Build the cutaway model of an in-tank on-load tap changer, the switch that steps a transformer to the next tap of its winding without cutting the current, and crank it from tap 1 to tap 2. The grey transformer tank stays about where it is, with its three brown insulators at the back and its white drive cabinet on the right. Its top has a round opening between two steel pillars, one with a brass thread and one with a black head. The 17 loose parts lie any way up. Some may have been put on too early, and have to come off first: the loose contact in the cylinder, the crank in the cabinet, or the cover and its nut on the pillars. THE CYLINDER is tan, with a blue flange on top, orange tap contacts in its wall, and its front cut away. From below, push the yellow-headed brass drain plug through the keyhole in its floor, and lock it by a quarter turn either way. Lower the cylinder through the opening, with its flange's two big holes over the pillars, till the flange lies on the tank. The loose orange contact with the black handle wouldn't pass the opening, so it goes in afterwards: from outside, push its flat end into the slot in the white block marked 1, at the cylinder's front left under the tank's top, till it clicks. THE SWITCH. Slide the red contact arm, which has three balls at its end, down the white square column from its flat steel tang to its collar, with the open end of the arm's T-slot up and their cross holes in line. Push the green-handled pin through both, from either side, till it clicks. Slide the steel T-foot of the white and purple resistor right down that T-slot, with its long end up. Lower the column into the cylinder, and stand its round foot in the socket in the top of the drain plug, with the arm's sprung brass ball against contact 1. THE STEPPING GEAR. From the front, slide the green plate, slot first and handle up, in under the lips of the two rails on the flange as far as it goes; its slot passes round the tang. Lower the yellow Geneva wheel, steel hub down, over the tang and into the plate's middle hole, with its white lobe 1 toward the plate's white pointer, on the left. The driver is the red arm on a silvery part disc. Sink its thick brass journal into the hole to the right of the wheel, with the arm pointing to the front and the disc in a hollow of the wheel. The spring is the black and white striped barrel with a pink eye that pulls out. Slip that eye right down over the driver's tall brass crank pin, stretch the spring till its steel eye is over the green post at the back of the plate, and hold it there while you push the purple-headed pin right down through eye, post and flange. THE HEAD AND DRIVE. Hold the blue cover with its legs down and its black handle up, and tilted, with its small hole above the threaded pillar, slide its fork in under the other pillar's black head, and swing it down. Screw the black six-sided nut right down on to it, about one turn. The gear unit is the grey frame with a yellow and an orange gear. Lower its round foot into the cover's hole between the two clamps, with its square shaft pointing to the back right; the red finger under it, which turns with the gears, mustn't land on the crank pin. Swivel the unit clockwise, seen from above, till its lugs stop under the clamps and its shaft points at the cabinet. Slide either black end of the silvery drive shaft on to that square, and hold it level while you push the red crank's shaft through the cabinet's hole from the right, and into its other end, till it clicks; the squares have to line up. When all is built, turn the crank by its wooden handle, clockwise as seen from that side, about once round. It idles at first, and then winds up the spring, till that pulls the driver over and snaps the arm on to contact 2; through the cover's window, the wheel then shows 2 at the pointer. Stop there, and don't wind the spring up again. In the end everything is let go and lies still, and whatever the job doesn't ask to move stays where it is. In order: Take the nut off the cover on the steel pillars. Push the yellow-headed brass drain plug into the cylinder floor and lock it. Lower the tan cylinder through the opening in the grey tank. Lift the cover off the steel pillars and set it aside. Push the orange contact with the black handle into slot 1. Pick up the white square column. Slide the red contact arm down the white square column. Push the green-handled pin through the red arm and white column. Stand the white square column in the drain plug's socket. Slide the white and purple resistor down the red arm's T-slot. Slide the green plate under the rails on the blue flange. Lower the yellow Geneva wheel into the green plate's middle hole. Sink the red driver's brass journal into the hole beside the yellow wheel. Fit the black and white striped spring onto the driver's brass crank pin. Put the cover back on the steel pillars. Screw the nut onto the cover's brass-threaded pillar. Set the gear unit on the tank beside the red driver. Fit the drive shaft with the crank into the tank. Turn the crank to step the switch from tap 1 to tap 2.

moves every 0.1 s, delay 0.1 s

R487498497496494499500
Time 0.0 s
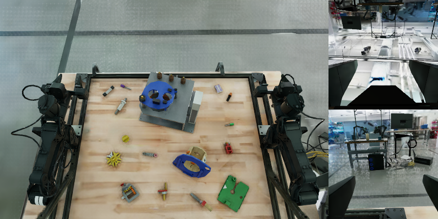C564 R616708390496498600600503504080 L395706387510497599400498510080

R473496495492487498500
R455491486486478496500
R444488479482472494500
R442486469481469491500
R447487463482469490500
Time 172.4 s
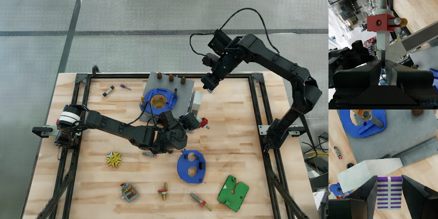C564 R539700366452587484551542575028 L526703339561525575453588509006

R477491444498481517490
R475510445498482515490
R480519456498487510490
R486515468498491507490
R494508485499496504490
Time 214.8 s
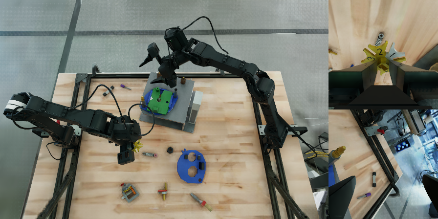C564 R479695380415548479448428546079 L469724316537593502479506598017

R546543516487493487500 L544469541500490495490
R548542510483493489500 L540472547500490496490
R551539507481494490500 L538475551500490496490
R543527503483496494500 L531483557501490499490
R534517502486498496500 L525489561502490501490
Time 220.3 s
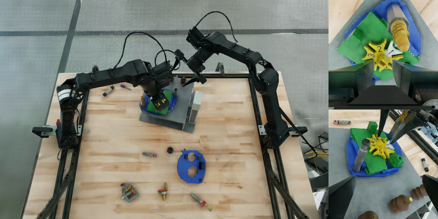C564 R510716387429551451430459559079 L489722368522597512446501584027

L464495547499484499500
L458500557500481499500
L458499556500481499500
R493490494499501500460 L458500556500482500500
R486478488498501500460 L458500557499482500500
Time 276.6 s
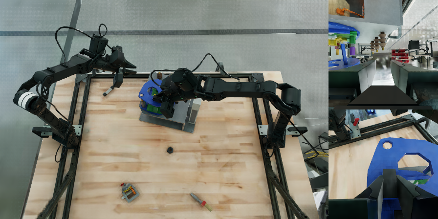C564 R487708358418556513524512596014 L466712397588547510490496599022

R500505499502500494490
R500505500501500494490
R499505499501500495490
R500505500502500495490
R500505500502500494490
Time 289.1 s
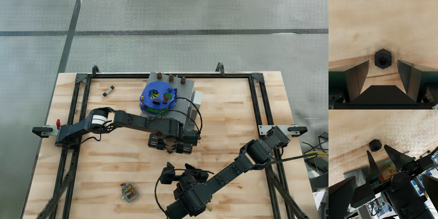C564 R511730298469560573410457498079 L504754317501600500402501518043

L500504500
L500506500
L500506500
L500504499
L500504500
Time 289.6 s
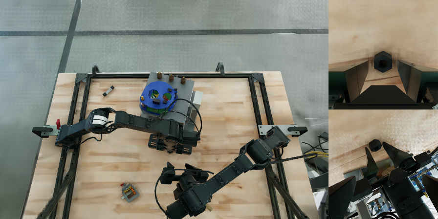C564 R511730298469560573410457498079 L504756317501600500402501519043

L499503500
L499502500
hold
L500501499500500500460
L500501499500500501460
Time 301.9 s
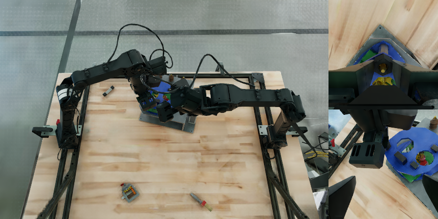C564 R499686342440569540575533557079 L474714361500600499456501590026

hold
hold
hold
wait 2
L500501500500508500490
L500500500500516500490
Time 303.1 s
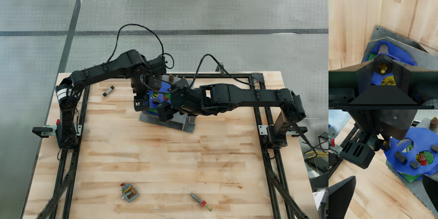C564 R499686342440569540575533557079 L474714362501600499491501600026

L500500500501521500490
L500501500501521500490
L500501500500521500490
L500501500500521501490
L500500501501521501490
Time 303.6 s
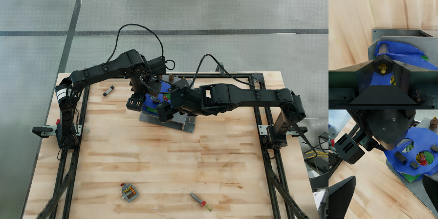C564 R499686342440569540575533557079 L474714362501600499527501596026

L500500501501521500490
L500501500500521500490
L500501500500521500490
L500500501500521500490
L500501500500521501490
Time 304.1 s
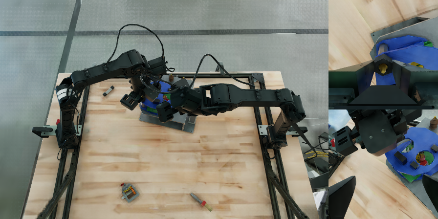C564 R499686342440569540575533557079 L474715362500600499559500580026

L500501500500521500490
L500500500500500500490
L500500500500500500490
hold
L500500500500504500490
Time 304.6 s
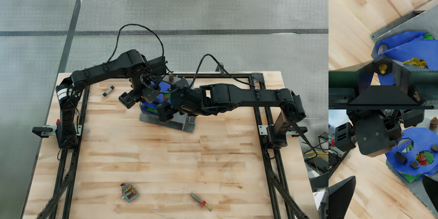C564 R499686342440569540575533557079 L474715362500600499571500570025

hold
hold
L500500500500500500514
L500500500500500500513
L500500500500500500511
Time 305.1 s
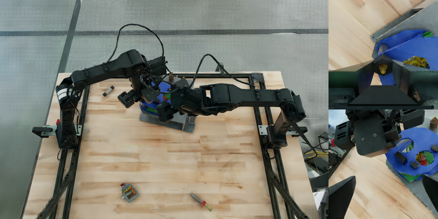C564 R499686342440569540575533557079 L474715362500600499573501568030

hold
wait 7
R499507489502498500500 L501494500501500497500
R497513477504495500500 L501488500502500494500
R495524459506491500500 L503472496508500487536
R494530449508489501500 L504459491514501482536
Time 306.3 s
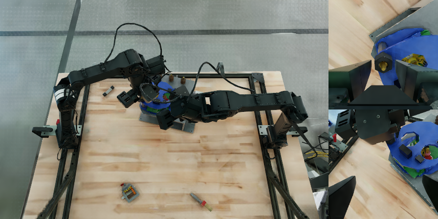C564 R498690336438567540572531562079 L474712362506600501573495568042

R493534444509488501500 L506447479519500477523
R492533444509488502500 L505441472521499474505
R493533444509488502500 L501439468518497470500
R493534444510488501500 L496439467514497469500
R493534444510488501500 L497452457506499471500
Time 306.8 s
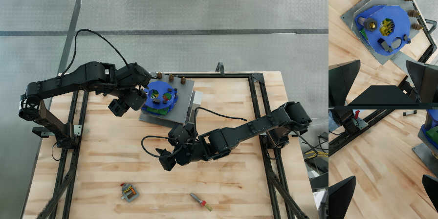C564 R496707308428560535556521580079 L476685350545584531559446559071

R493534444509488501500 L500465445500501473500
R493533444509489502500 L506494440493504483500
R493533444509489502500 L511514438489507492500
R492534444510488501500 L512532442488508502500
R492533443509488501500 L511537444489509506500
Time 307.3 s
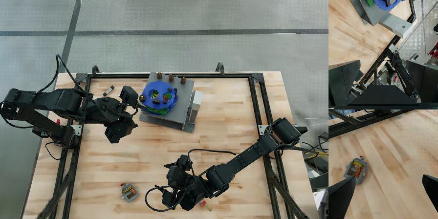C564 R493724280420553528537508593079 L479679322570568524543434561071

R494526454507490501500 L506545449490508511500
R496519467505493501500 L502548452491507513500
R497509484503497501500 L498551454492507515500
R499503495 L497552455493507516500
L492552457493506517500
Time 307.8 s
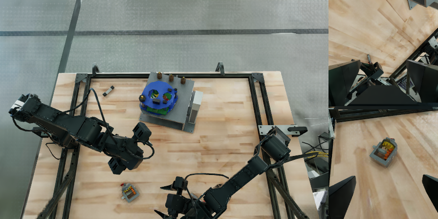C564 R491734263416549522524499597079 L481703297556583504563455563071

L487551458494505517500
L481552460495504518500
L479552461495503518500
L473551465496503518500
L470550466497503519500
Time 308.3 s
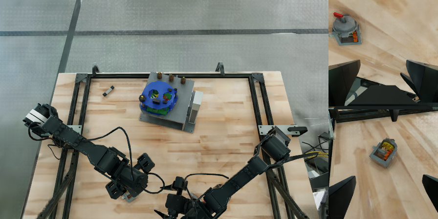C564 R491734263416549522524499597079 L473729277527596492577483561071

L474540474499502515500
L479529481499500512500
L490513491499500506500
L497504497
hold
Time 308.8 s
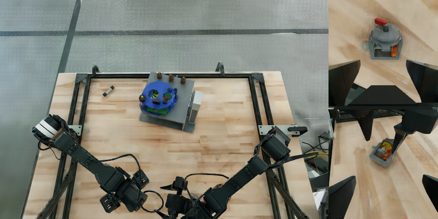C564 R491734263416549522524499597079 L463745267507599489580501560071

hold
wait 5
L501508500
L502515500501500499500
L501517499
L501514499
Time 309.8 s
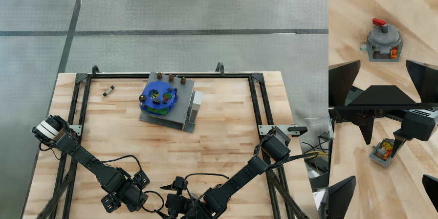C564 R491734263416549522525499597079 L464748267508599490580500560071

L501511499
L501509499
L501505500
L501504500
L500505500
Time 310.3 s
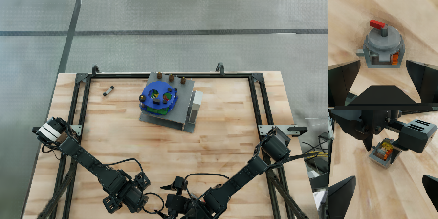C564 R491734263416549522525499597079 L464752267508599490580499560071

L500506499
L500506499
L500505500
L500503500
L500504500
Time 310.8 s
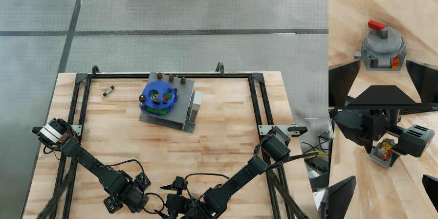C564 R491734263416549522525499597079 L464754267508599490580499560071

hold
hold
L500500500500499500460
L500500500500499500460
L500500500500500500460
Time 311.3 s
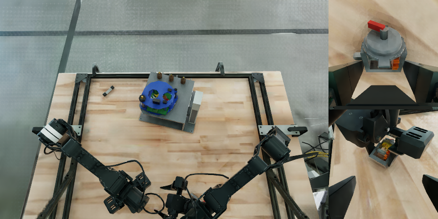C564 R491734263416549522525499597079 L464755267508599490580499560057

L500500499500500500460
L500500499500500500460
L500500500500500500460
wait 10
L500493500
L500487500
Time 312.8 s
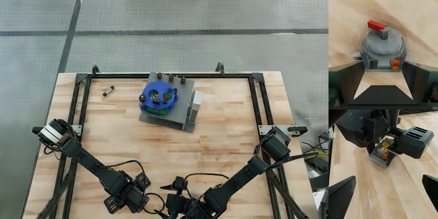C564 R491734263416549522525499597079 L464755267508599490580499560054

L502478502500499498490
L501472502500498497490
R508492499499501501460 L507463510499491490490
R517486499498502502460 L512458520500485483490
R509465512491510511470 L516449528501480476490
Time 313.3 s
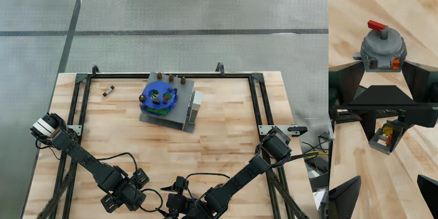C564 R493733263415549522525500597057 L466741269518598491575493566054

R497448524485518520490 L519443532501477473490
R492440535482522524500 L520440535500476471490
R494441537482521524500 L520441535500476471490
R497444539482520524500 L519441535501476471490
R499446540481520525500 L518441535501475471490
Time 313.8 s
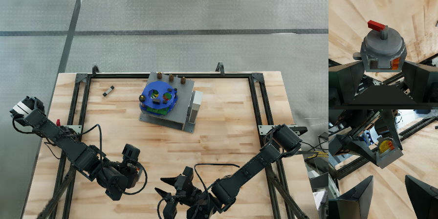C564 R491707276412526539546536581037 L475714286561579509533464587054

R503448543481520525500 L518439535500475471490
R505450544481520525500 L519439535500476471490
R502463537486515519500 L515451529501481476490
R497477529492509512500 L510464521501486482490
R497490515497503505500 L505482510500493491490
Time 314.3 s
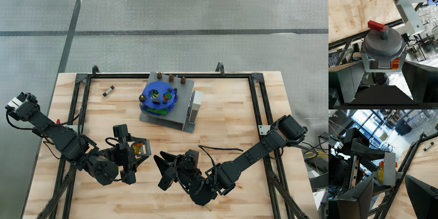C564 R491684296421507561546574550037 L484687301581544538481458589054

R499497504 L501493503499497497490
hold
hold
hold
hold
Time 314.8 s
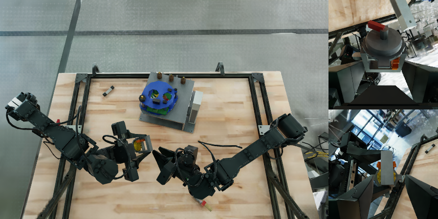C564 R490682298421506562544576548037 L485683303582540542474460588054

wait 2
R494499505500501499500
R489499510499501498500
R488498510
R491499508500501499500
R493499506
R494500505
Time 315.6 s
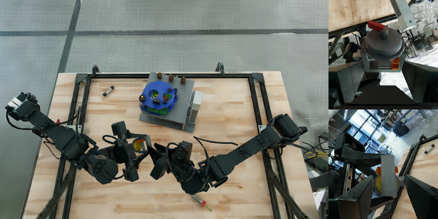C564 R486682301423508563546575547037 L485683303582540542474460588054

R496500503
R497500502
R496499503
R496500503
R496500504
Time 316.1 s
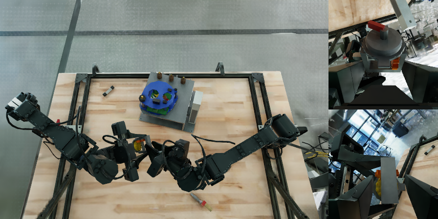C564 R484682303423509563547575547037 L485683303582540542474460588054

R497499502
R498500501
R498499502
R499499501
hold
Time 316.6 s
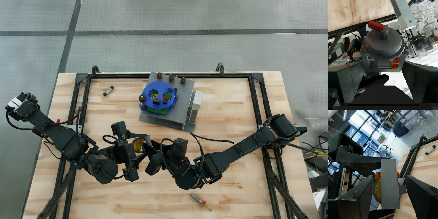C564 R482682304423509563547575547037 L485683303582540542474460588054

R500500501500500500463
R500499501500500500463
R500499500500500500477
R500500500500500500483
R500499500500500500483
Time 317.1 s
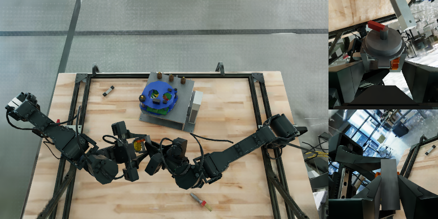C564 R482683304423509563547575547018 L485683303582540542474460588054

R500499500500500500483
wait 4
L500500500501500500514
L500500500500500500510
L500500501500500500508
L501500500
L500501500
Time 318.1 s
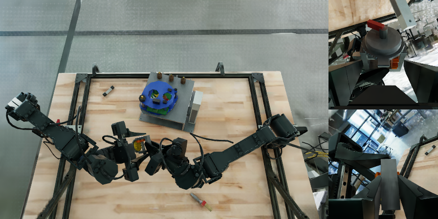C564 R482683304423509563547575547018 L485683303582540542474460588063

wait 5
L495498497
L490495495
L482492491
L477489489
L475484493499499499472
L476480498498498498472
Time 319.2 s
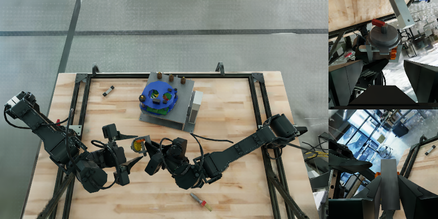C564 R482683304423509563547575547018 L477679299582540542475460588058

L490469523495493491483
L503460543493490485500
L505456555494488483500
L500457555496488484500
L500471559498487489500
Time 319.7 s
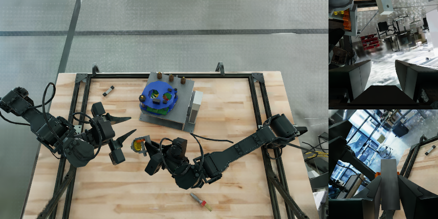C564 R482682304423509563547575547018 L474662315582527551455475586036

L501483565500486493500
L504506566502487502500
L506520564503488507500
L505533560501490511500
L502539557500492513500
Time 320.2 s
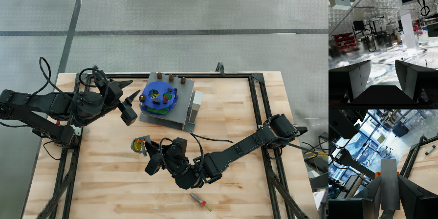C564 R482682304423509563547575547018 L475661348569524568437474573036

L498544555498493514500
L495546553496494514500
R493496508504496495490 L489549548494494514500
R485492517508493489490 L485552544492495514500
R477486532514487481490 L481553541490495513500
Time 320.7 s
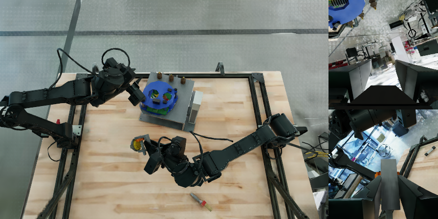C564 R481682306421510561549571551018 L472684374553544573436464568036

R475481542518483477490 L477554540489495513500
R480480549521480475490 L473554535487495512500
R487481548521478476490 L469554532486495511500
R497481547520477478490 L464553528485494508500
R505482546520475479490 L461553524484494507500
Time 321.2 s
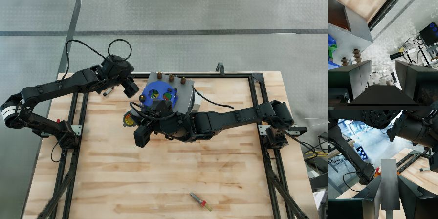C564 R471675328413529539547530583018 L458710391535568564437467570036

R513489544519474480490 L458553518483494505500
R519495543518473481490 L456552513482494504500
R525506538516471481490 L453551506480492502500
R530513536515470482490 L452550502479492499500
R532532533511470482490 L461540499482493498500
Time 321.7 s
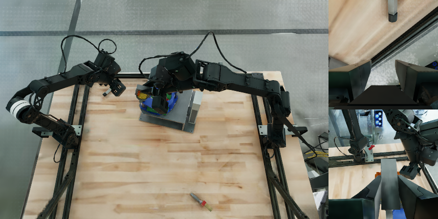C564 R480672350415552508506494600018 L436736398524587543429485569036

R532544530507469483490 L471529497486494497500
R533551526502470485490 L486514498493497499500
R535553525499471487490 L494506499
R525539516497480492490
R514526509497488497490
